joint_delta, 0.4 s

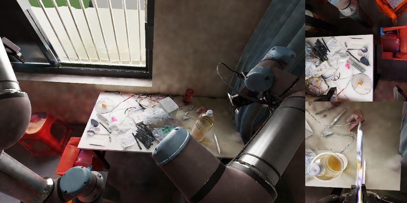R joints 43 -108 97 -80 -90 133, 342 -469 394, 1 0 -100, 2 -100 0, 9. L joints 120 -78 41 -46 -108 32, 383 580 568, 5 -34 -94, 1 94 -34, 88. Camera -103 -30 938, 64 0 -77, 4 -100 3

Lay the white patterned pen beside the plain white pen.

R475488506506500495491 L500500500500500500501
